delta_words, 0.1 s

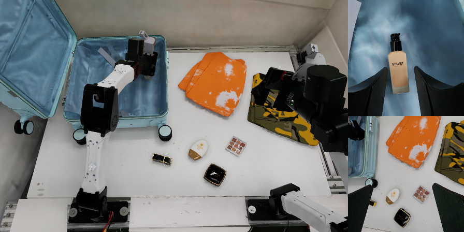R 261 594 433, -20 44 87, 95 30 7, 95. L -124 890 787, 26 62 74, 94 -1 -33, 43. Camera 955, -1 86 51, 100 1 0

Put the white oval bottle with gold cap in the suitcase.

R right 0 L up 68 near 40 tipnear 2 cw 4 open 1
